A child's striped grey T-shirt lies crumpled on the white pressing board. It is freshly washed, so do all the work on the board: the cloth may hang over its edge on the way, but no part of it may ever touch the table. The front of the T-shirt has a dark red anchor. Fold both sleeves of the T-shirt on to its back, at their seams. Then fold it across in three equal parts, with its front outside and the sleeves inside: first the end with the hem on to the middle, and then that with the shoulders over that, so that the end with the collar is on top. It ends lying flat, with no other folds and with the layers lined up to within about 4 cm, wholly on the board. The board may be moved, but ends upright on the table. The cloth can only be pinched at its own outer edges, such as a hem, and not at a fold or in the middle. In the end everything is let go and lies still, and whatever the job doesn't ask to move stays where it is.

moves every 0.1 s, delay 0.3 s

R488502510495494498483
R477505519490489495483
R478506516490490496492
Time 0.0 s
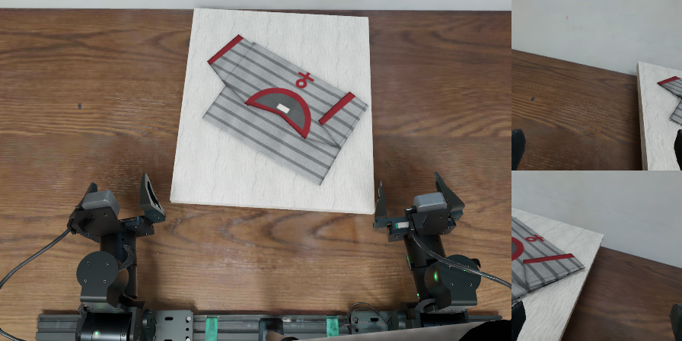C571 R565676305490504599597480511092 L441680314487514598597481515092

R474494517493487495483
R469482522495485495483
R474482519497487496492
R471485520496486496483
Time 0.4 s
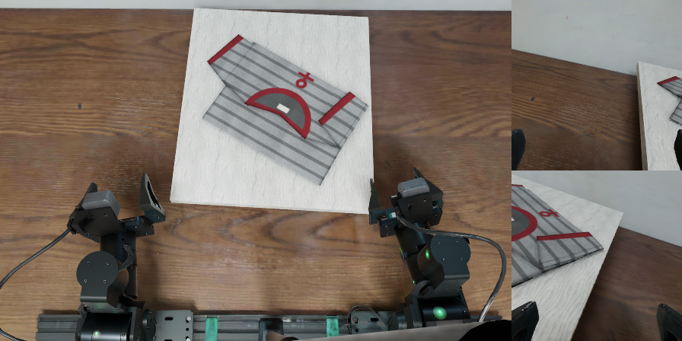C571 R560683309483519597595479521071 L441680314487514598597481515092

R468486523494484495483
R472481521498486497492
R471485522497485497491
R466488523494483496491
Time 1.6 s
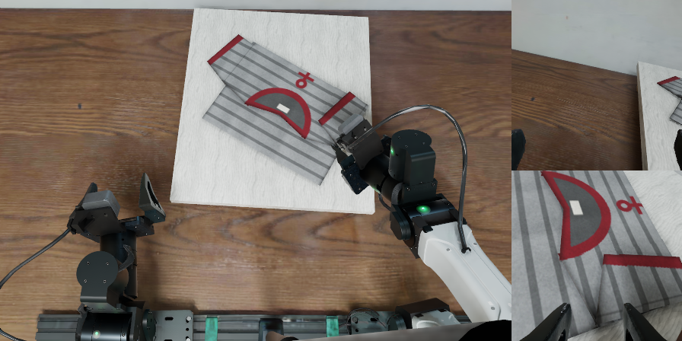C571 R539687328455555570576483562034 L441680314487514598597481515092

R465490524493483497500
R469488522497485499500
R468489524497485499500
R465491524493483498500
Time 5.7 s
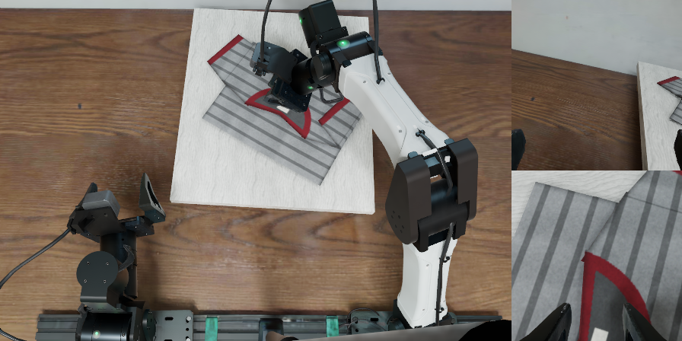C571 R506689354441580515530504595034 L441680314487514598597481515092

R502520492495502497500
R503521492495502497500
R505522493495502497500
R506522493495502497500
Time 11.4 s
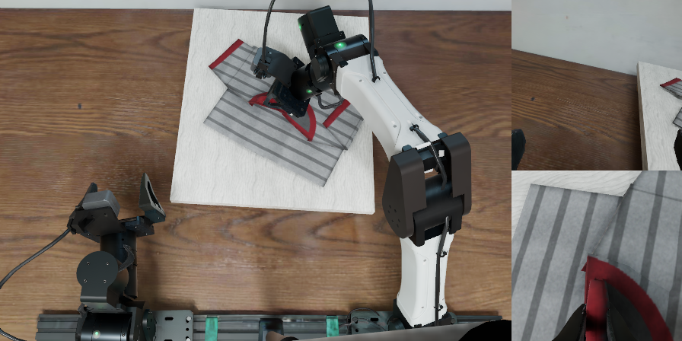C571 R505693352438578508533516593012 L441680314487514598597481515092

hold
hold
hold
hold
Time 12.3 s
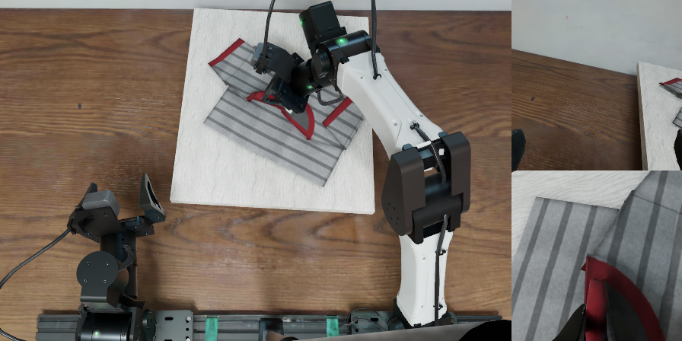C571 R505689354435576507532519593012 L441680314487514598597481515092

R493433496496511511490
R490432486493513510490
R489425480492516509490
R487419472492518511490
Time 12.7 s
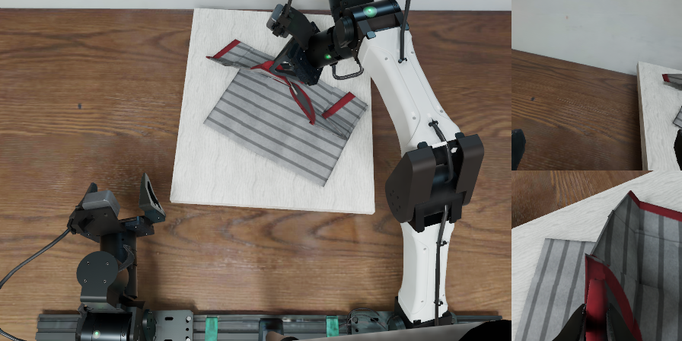C571 R507673360426567511536525590012 L441680314487514598597481515092

R489434475495513509490
R487439470494513509490
R487451469489515510490
R487453466486518511490
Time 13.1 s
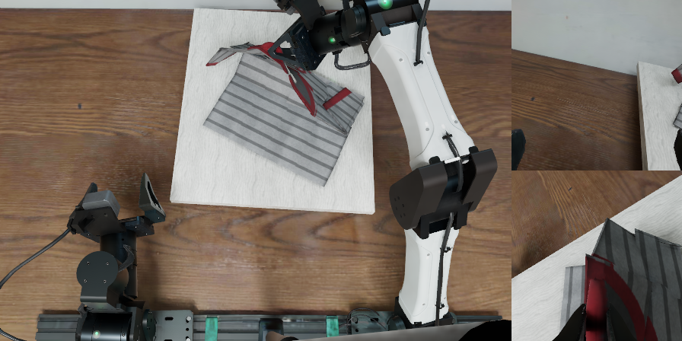C571 R507659360424563517547535581012 L441680314487514598597481515092

R490454466485521511490
R494456468486523511490
R501464476488525509490
R506473483489527507490
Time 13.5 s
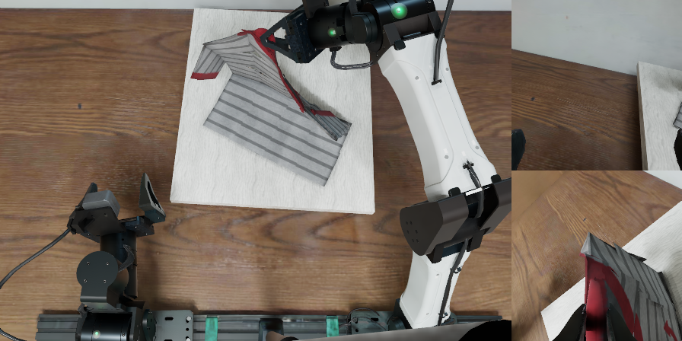C571 R502641354420554526554545571012 L441680314487514598597481515092

R510480490491528505490
R512484494492530504490
R514485496494530504490
R516484497496531504490
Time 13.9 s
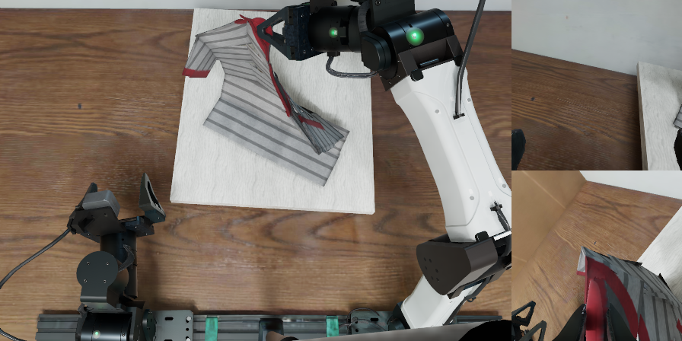C571 R502629349422548540562557554012 L441680314487514598597481515092

R518485497497531503490
R520486496498532503490
R522489496499532503490
R524491496500533503490
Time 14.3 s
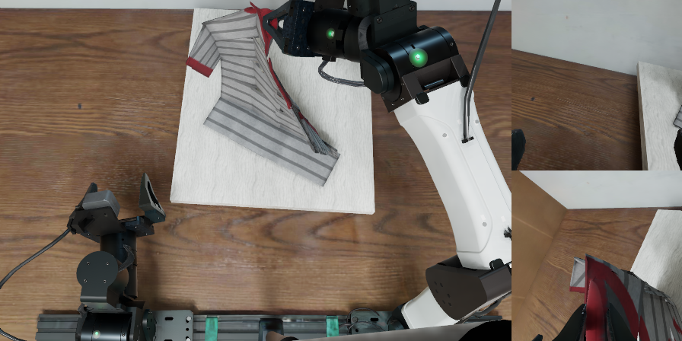C571 R504625350433547557571562533012 L441680314487514598597481515092

R525492495501533502490
R526491495501533502490
R527491494502533502490
R529491493502534502490
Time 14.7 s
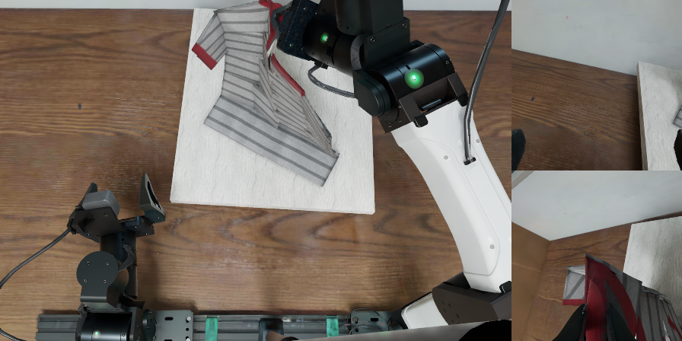C571 R508623351449547572576564512012 L441680314487514598597481515092

R530491489503534502490
R531491486503534502490
R531489482504534501490
R532487479505534501490
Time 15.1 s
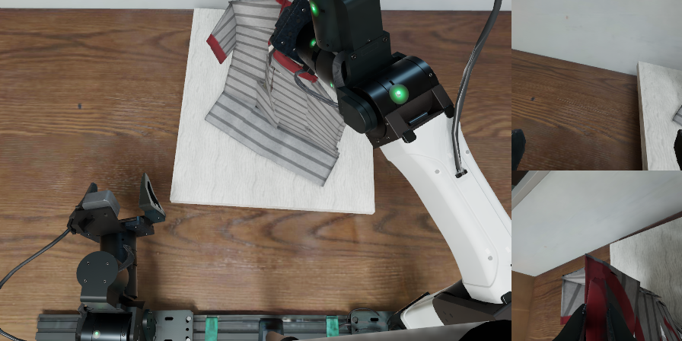C571 R512623351470547583576565490012 L441680314487514598597481515092

R531483478507534502490
R530479479509535503490
R524480486509527503490
R521485489509525502490
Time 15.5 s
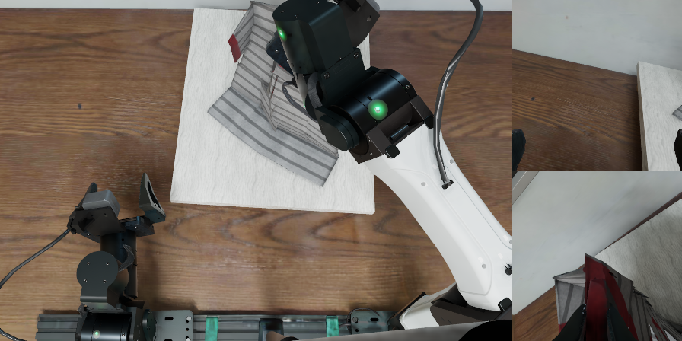C571 R517625347495550587571562468012 L441680314487514598597481515092

R520490488506523501490
R517491487506522501490
R512488491508517502490
R511487491508516501490
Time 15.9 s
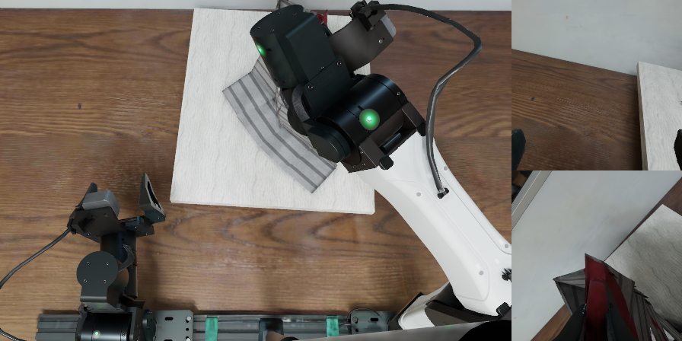C571 R522623342515547587562564454012 L441680314487514598597481515092

R512488489507515500490
R512489489507516500490
R512489489508516500490
R510488491508514500490
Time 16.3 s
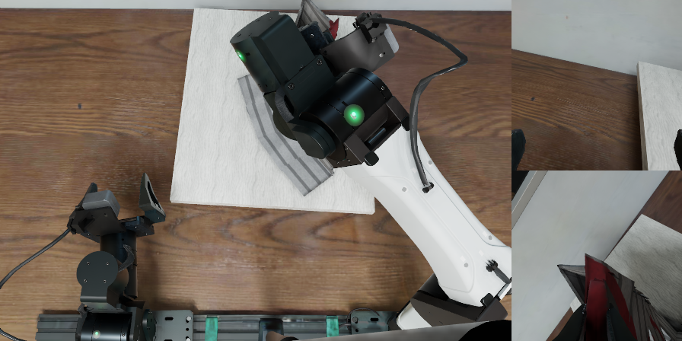C571 R524623341526547584555565447012 L441680314487514598597481515092

R507488493508511500490
R505488495508507500490
R504489495507505499490
R504489495506504498490
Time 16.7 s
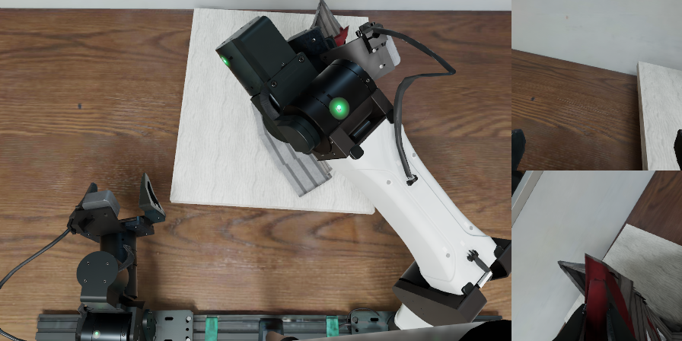C571 R527623338537547580547565440012 L441680314487514598597481515092

R504489495506503497490
R504491496505502497490
R505494497503502497490
R505496498
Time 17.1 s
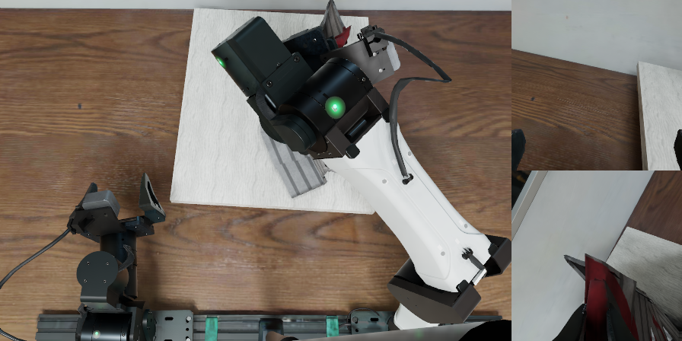C571 R527622337539545580544567440012 L441680314487514598597481515092

R504498498
R502499498
R502500498
R501500498
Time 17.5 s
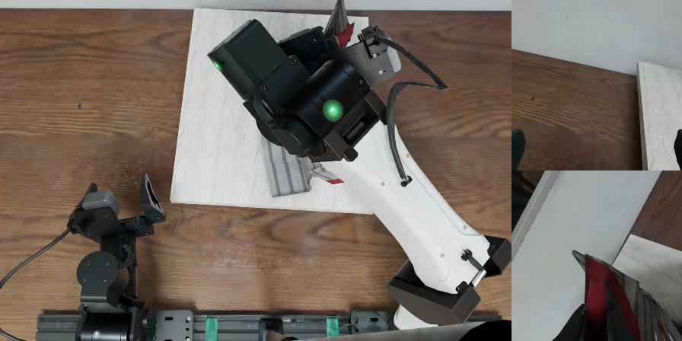C571 R527620337542542581544569442012 L441680314487514598597481515092

R501500498
R501499498
R501499498
R501499498
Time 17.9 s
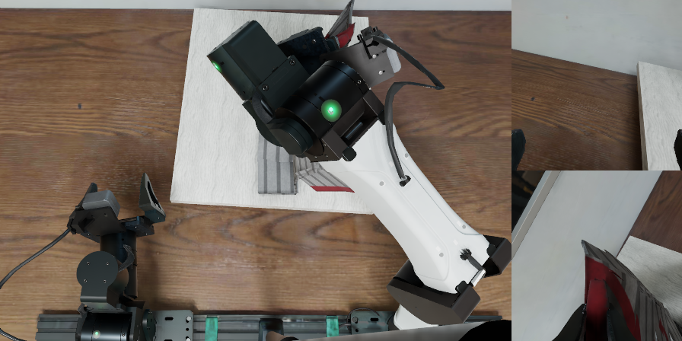C571 R527620337542541581545568442012 L441680314487514598597481515092

hold
hold
hold
hold
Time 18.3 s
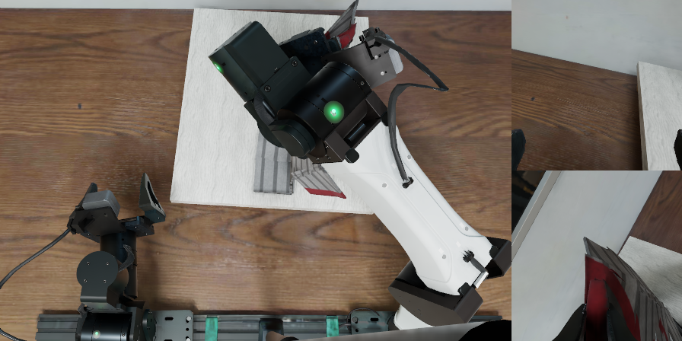C571 R528620337542541581545568442012 L441680314487514598597481515092

hold
hold
hold
hold
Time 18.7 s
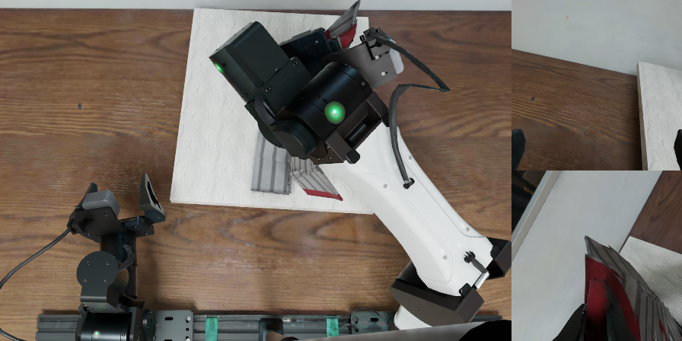C571 R528620337542541581545568442012 L441680314487514598597481515092

hold
hold
hold
hold
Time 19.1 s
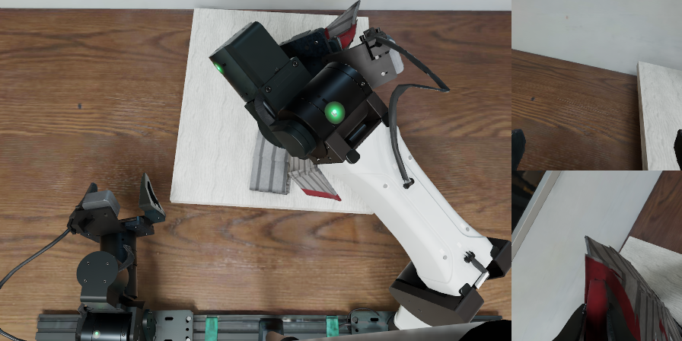C571 R528620336542541581545568442012 L441680314487514598597481515092

hold
hold
hold
hold
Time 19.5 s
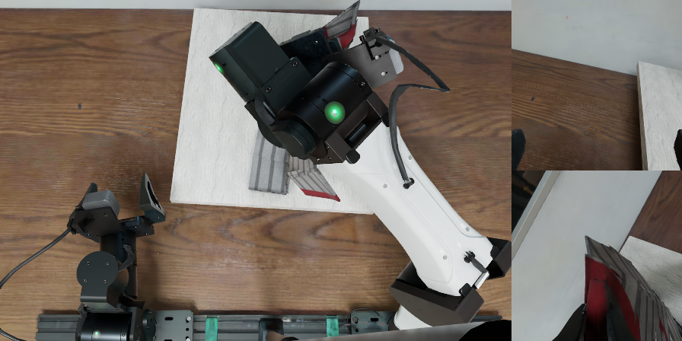C571 R528620336542541581545568442012 L441680314487514598597481515092

hold
hold
hold
hold
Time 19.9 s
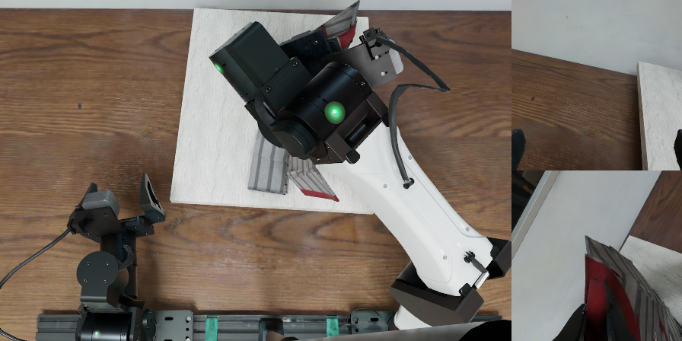C571 R528620336542541581545568442012 L441680314487514598597481515092

hold
hold
hold
hold
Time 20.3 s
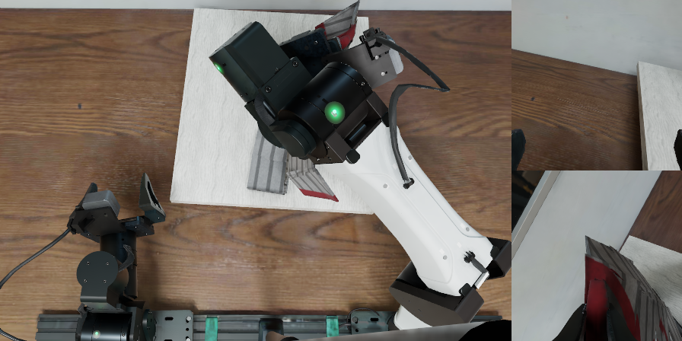C571 R528620336542541581545568442012 L441680314487514598597481515092

hold
hold
hold
hold
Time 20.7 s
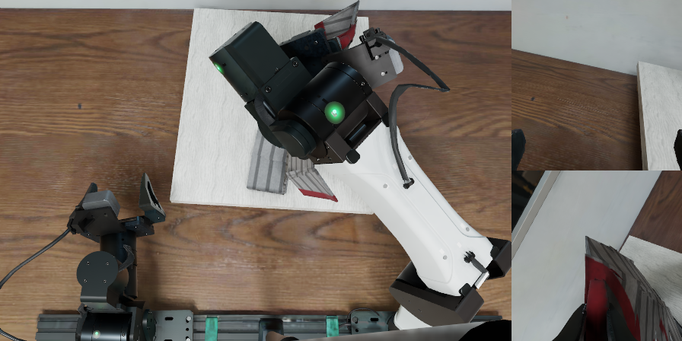C571 R528620336542541581545568442012 L441680314487514598597481515092

hold
hold
hold
hold
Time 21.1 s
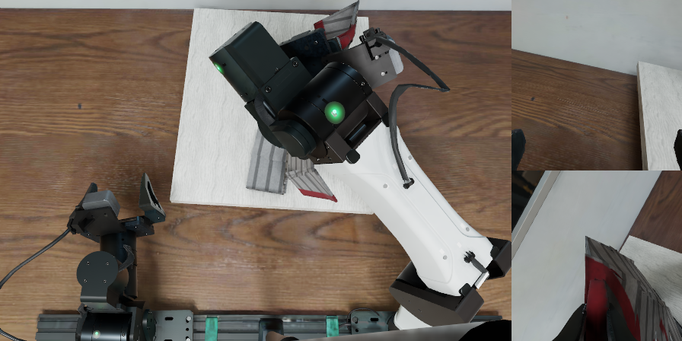C571 R528620336542541581545568442012 L441680314487514598597481515092

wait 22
R495490506505498502490
R491481512510497505490
R490473515513496505490
R494469514514495503490
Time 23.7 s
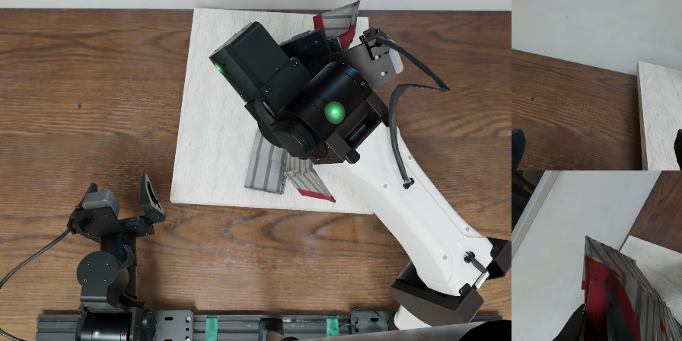C571 R527620337542541581544569443012 L441680314487514598597481515092

R496467513514496502490
R498468513513496500490
R497469514513496499490
R497471515512497499490
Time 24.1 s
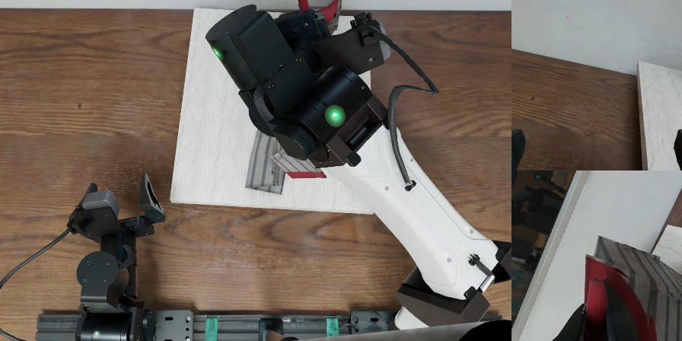C571 R522614342534532588538581456012 L441680314487514598597481515092

R502481510507498497490
R507490505502500496490
R508496503500500496490
R508495503
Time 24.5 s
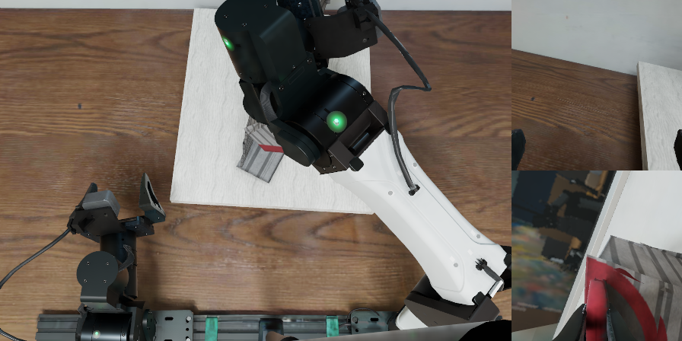C571 R517603347527517595534591475012 L441680314487514598597481515092

R508495503
R508493502
R506494501
R503495500
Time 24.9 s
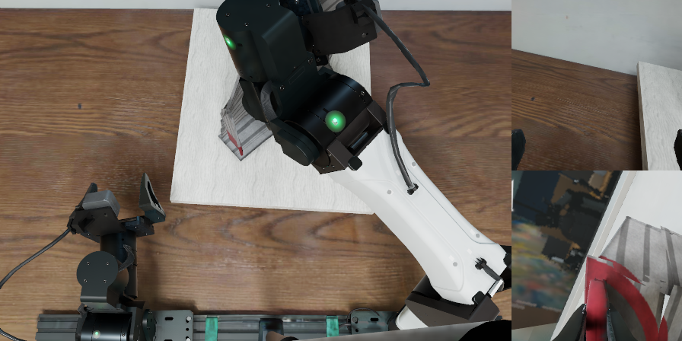C571 R517603347527516595537589475012 L441680314487514598597481515092

R501497500
hold
hold
hold
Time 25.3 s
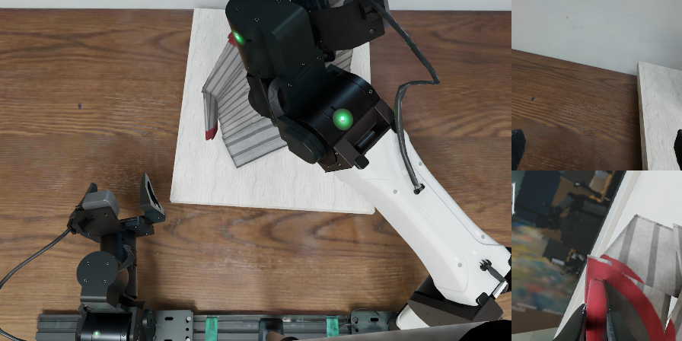C571 R519601347528515595538589475012 L441680314487514598597481515092

hold
hold
hold
hold
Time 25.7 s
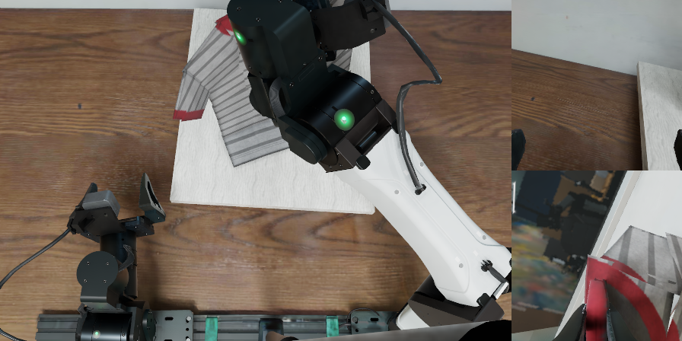C571 R519601347527515595538589476012 L441680314487514598597481515092

hold
hold
hold
hold
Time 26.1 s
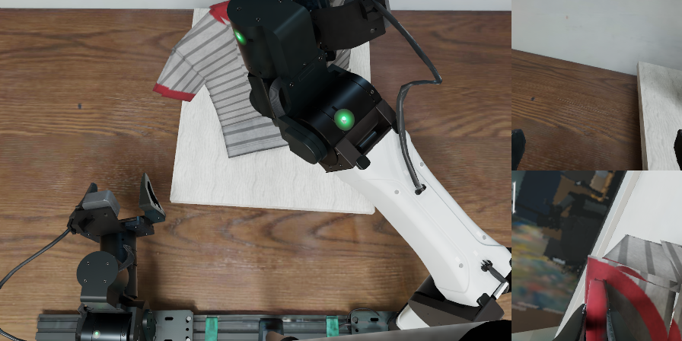C571 R519601347527515595538589476012 L441680314487514598597481515092

hold
hold
hold
hold
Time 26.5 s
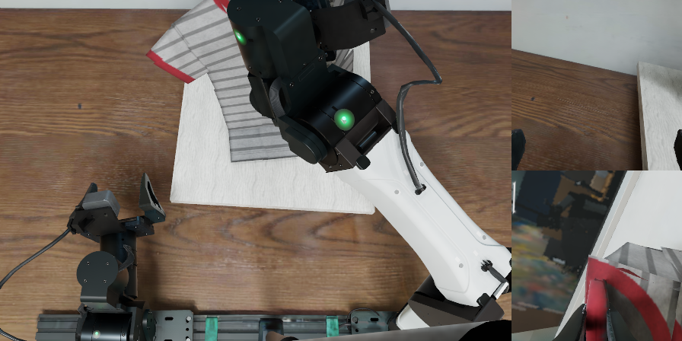C571 R519601347527515595537589476012 L441680314487514598597481515092

hold
hold
hold
hold
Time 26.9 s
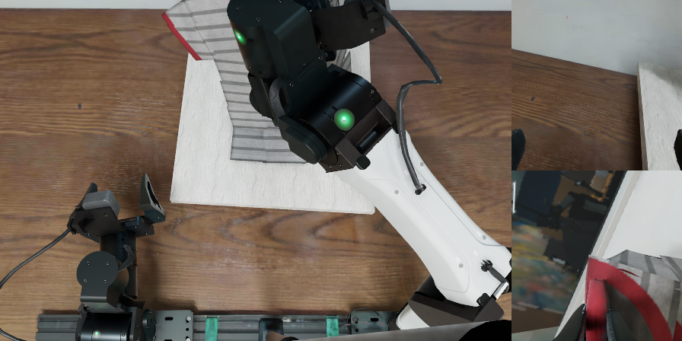C571 R519601347527515595537589476012 L441680314487514598597481515092

hold
hold
hold
hold
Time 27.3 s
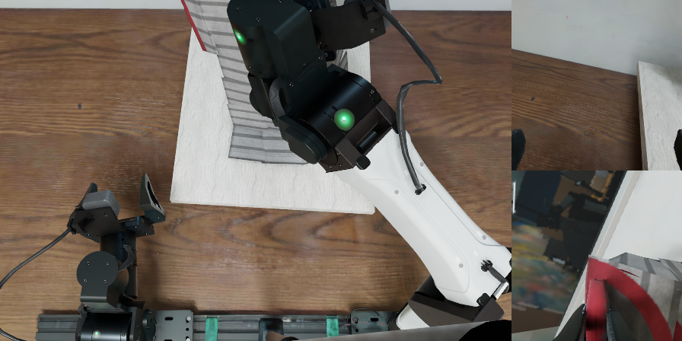C571 R519601347527515595537589476012 L441680314487514598597481515092

hold
hold
hold
hold
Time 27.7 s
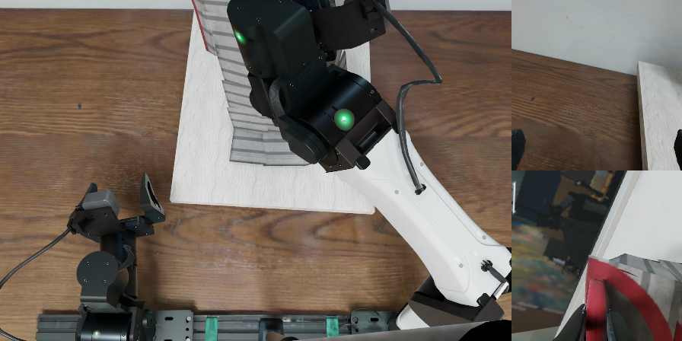C571 R519601347527515595537589476012 L441680314487514598597481515092

hold
hold
hold
hold
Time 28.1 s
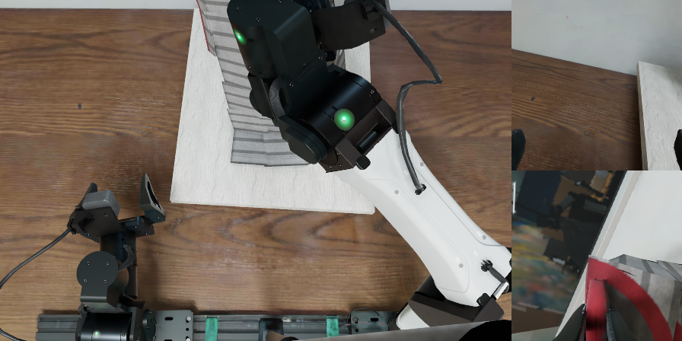C571 R519601347527515595537590476012 L441680314487514598597481515092

hold
hold
hold
hold
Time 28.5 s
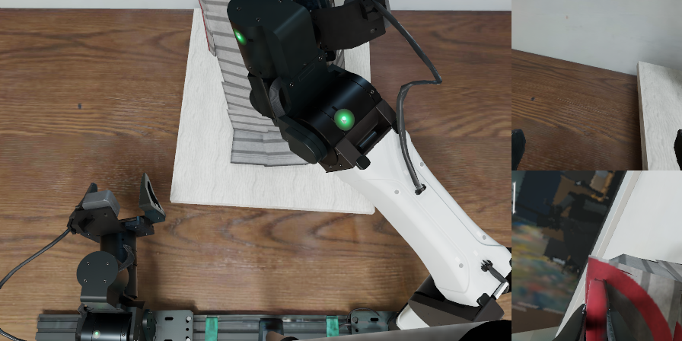C571 R519601347527515595537590476012 L441680314487514598597481515092

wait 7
R501510512499502499490
R501520523497503498490
R500531532495504497490
R496537536494503496490
R494535536494502498490
R496530534495502499490
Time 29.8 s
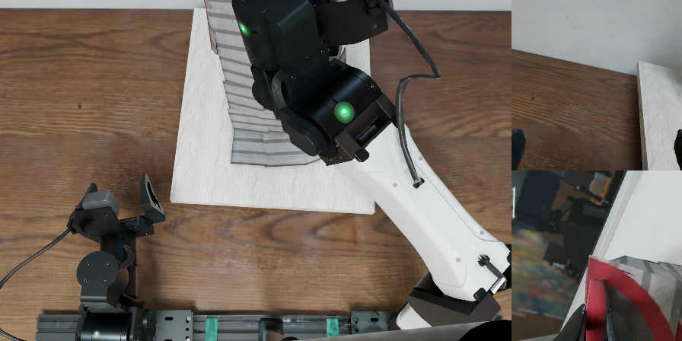C571 R521603351530515594537589474012 L441680314487514598597481515092

R496530532496502499490
R496534530495501499490
R495535529495501499490
R495536529495500500490
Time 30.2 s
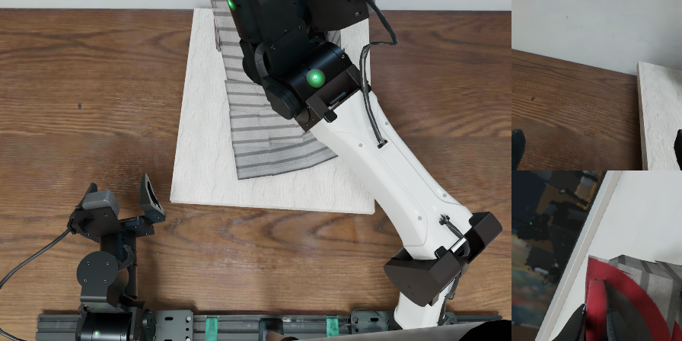C571 R521615363536519591538586467012 L441680314487514598597481515092

R496536529496500500490
R496536528496500500490
R496538527496500500490
R495539527496500500490
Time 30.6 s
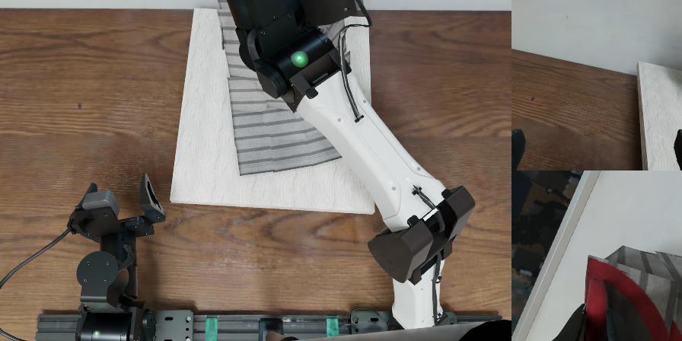C571 R521626372539523589539584461012 L441680314487514598597481515092

R495540527496500500490
R495541527496500501490
R495541526496499501490
R496541525497499501490
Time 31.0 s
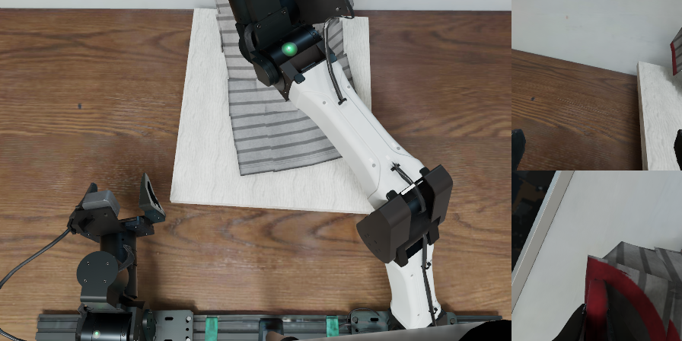C571 R521638381541526587538582457012 L441680314487514598597481515092

R496542524497499501490
R496544524496500501490
R495545523496500501490
R496547521496500501490
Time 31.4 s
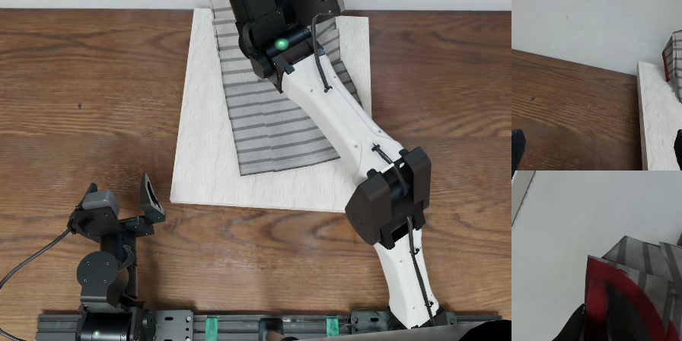C571 R521650389542529586537581455012 L441680314487514598597481515092

R496548518497499502490
R497546516497499502490
R497550508494500501490 L506501503497505503489
R498558501490501500490 L512503506494510505489
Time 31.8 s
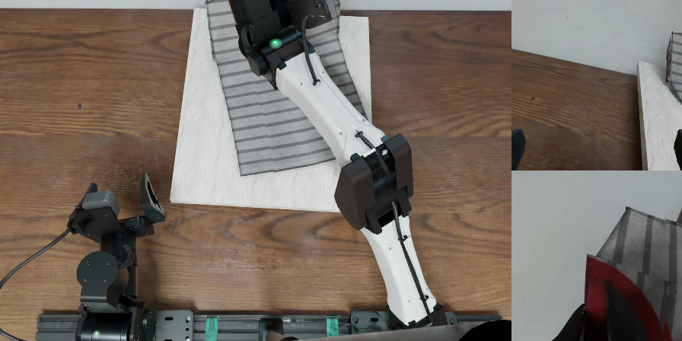C571 R521663396543532585536580452012 L441680314487514598597481515092

R497552499491500500490 L514502506494512506495
R497552493488500500490 L519496507494516508489
R497555487485500500490 L523490509494519509489
R497560487484498503490 L526490510493522510484
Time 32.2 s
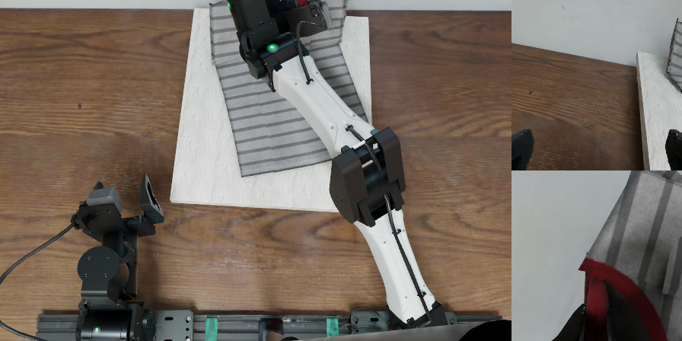C571 R522674398543535583533580450012 L443683315490520597598483513082

R495560490485496506490 L528492510493523511489
R495547492488496504514 L528491510494524511484
R497535494490498502506 L528491511494524511489
R499526495493499500521 L528491511493525511484
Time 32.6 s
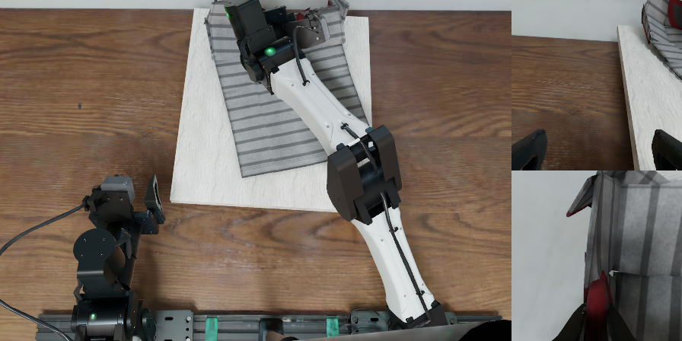C571 R522682396544542579532575442012 L448686316502530595600490501066

R499521497495499499515 L527493510493524511489
R500504490496498497512 L526493509494523510492
R502491481497496495500 L524492509496522509500
R502483478498496494500 L522491508498519508500
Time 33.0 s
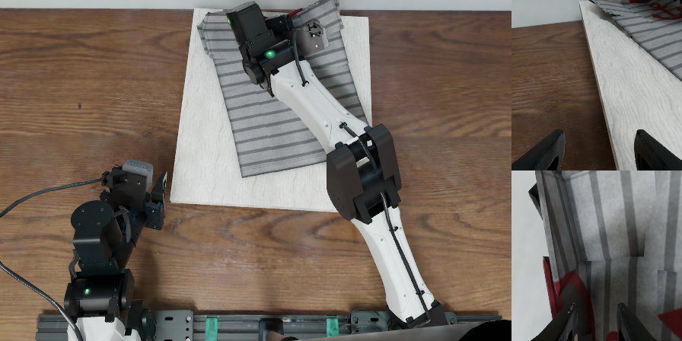C571 R521689395540550577530572438031 L457688319520545587597500477042

R509464476502493491509 L522491507497519507500
R517453476505491487509 L522492507496519507500
R519461476502491485500 L519491508498517506500
R522468475500490481509 L520491509498517506500
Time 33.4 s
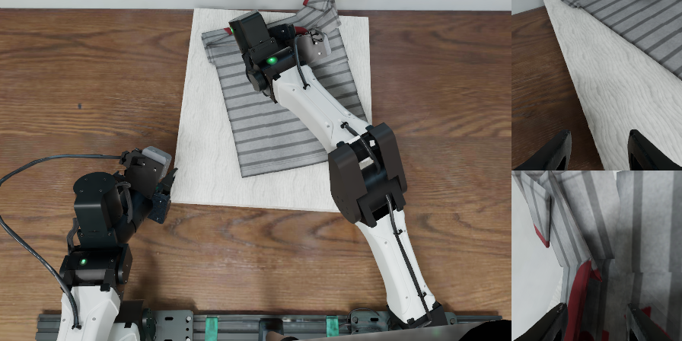C571 R523693392541552575533568435038 L463690321530555578592505461037

R528474475500490479509 L521492508497518507500
R529480476499491479500 L519491509498517506500
R532479475499491479500 L518491509498517506500
R532479472500491480500 L519493508497517505500
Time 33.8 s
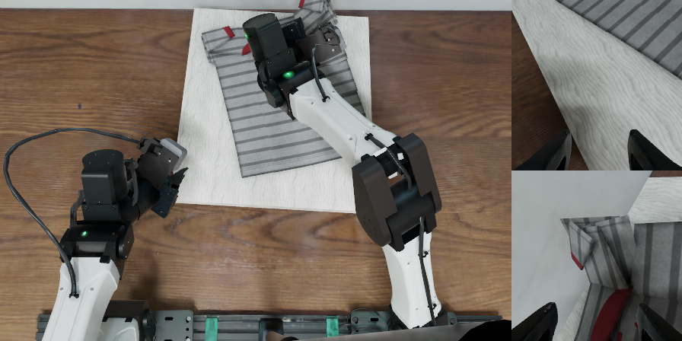C571 R526680386537542583543571445051 L468693321537564567585506447037

R531481471499490480500 L519493509498517505500
R530483470498490480500 L519493509498516505500
R529486470498489480500 L519493508498516505500
R529488468498488481500 L519493509497516505500
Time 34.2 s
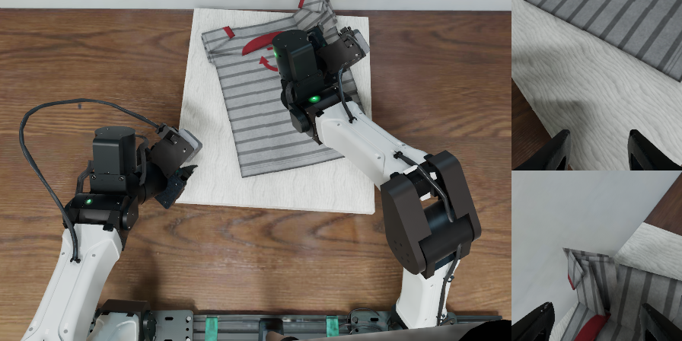C571 R537673378537531588560564452055 L473694322542573554574507433037

R519493477497490485500 L514493507499512503500
R517494477498490485500 L514494508499512503500
R518494475499488485500 L515495507498513503500
R526494469499488483500 L517495510497515504500
